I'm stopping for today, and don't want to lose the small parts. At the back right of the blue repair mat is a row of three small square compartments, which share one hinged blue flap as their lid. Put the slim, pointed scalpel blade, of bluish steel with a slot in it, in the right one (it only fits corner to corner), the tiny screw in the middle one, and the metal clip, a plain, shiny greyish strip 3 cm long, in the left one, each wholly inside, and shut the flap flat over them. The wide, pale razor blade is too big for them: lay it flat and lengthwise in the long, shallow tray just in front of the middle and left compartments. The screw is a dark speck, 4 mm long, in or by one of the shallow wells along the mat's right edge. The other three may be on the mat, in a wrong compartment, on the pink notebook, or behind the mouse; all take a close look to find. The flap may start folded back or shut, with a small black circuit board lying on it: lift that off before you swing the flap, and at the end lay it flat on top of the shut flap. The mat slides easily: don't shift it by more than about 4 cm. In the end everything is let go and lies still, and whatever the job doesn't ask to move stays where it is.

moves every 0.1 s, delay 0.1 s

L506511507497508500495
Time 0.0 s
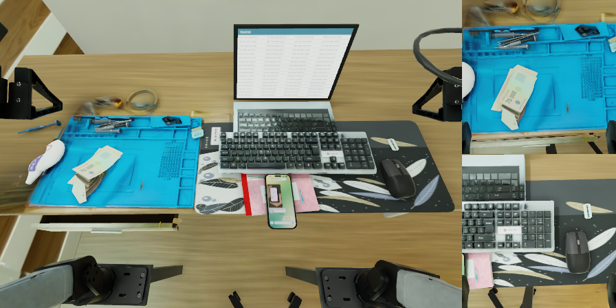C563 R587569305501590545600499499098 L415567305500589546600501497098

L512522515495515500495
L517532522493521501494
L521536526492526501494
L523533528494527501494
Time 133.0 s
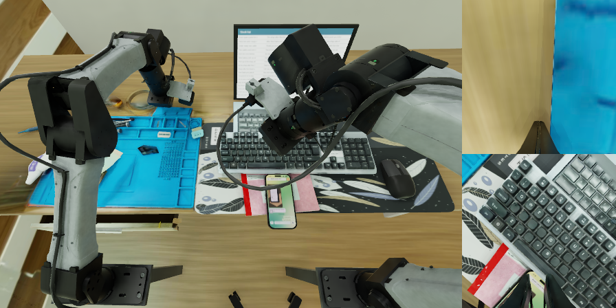C563 R520601310472591529572500569012 L444641367500599513493513401000

L502500493498501500505
L502500493498500500505
L501500493498500500505
L501500493498500500505
L501500492497500500505
L501500491497500500505
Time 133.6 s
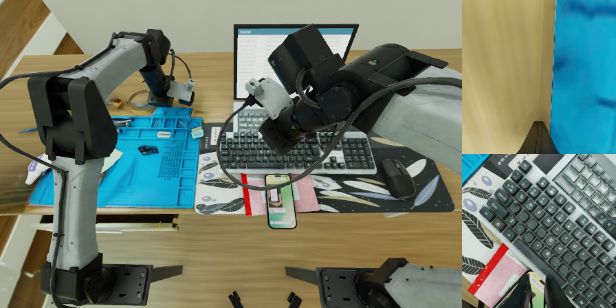C563 R520601310472591529572500569012 L444641367500599513493513401000

L501500491497500500505
L501500491497500500505
L501500491496501500505
L502500491496501500505
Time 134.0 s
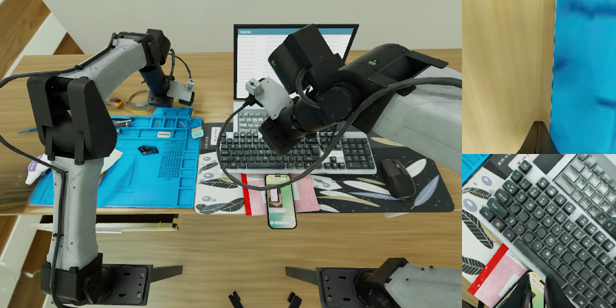C563 R520601310472591529572500569012 L444641367500599514493513401000

L501500491496501500505
L501500492497501500505
L501500492497500500505
L501500493497500499505
L501499492497500500505
L501498491496500500505
L501496491496500500505
L501495490496500500505
L501492489495500500505
L501490488495500500505
L501487487494500500505
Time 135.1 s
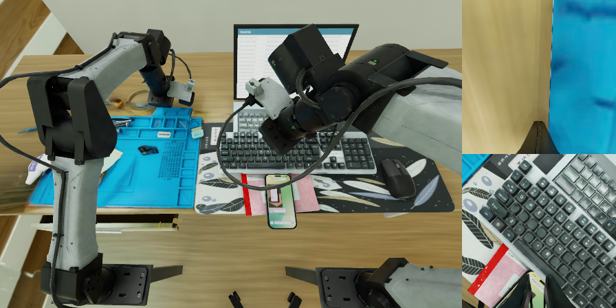C563 R520601310472591529572500569012 L445641367500599513493513401000

L501485486494500500505
L500484485493500500505
L500486484493500500505
L500486482493500500505
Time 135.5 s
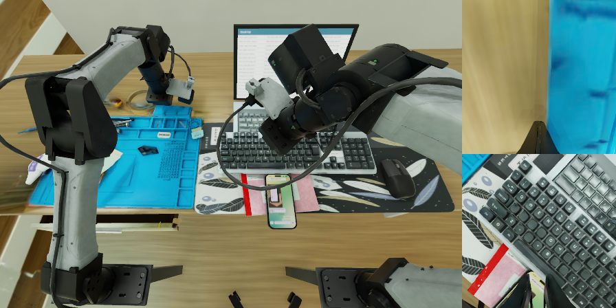C563 R520601310472591529572500569012 L445637366499599512492512401000

L500488481492500500505
L500489481492500500505
L500490482492500500505
L500493483493500500505
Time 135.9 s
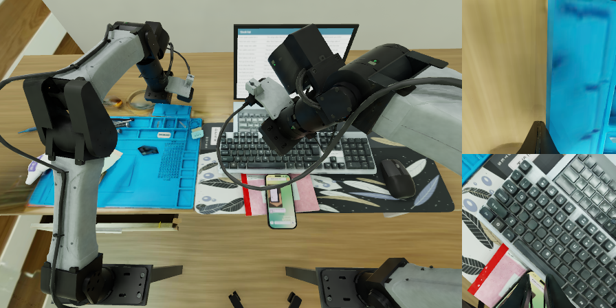C563 R520601310472591529572500569012 L445635365499599511492511401000

L500495484493500500505
L500496484493500500505
L500497484493500500505
L500497485494500500505
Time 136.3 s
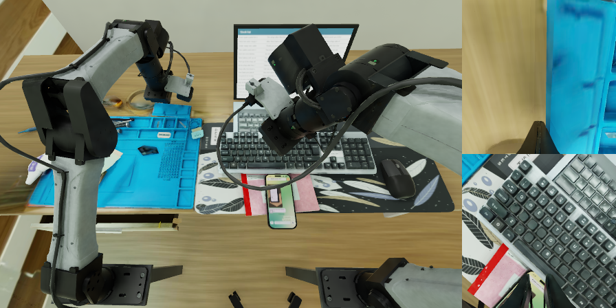C563 R520601310472591529572500569012 L445635365499599510492510401000

L500499485494500500505
L500498486494500500505
L500495485494500500505
L500492484493500500505
L500490480492500500505
L500488477490500501505
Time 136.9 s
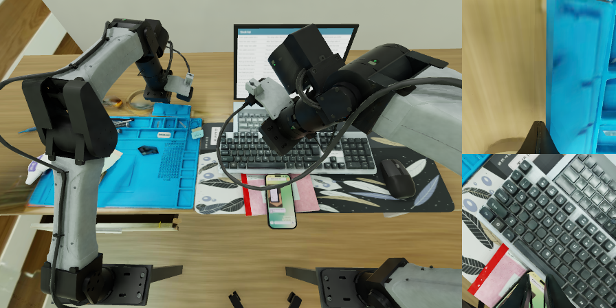C563 R520601310472591529572500569012 L445634364499600510492510401000

L500491474489500501505
L500492470487500501505
L499499472488500501505
L499501473489500501505
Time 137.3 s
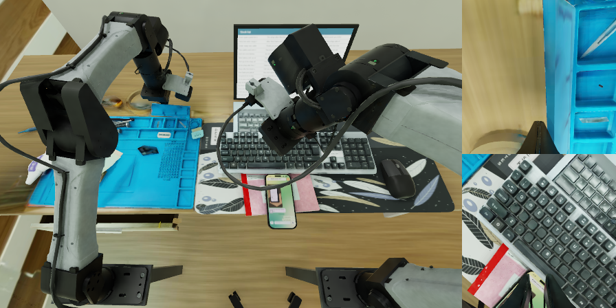C563 R520601310472591529572500569012 L445631359498600502492501400000

L499500486494499501505
L499497497500499500505
L499495504503499499505
L499497506504499499505
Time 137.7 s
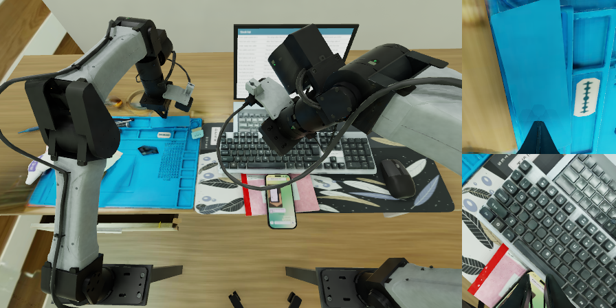C563 R520601310472591529572500569012 L445633349496599486491486401000

L499495507505499499505
L500493510507499499505
L500491513508499498505
L501487517510499498505
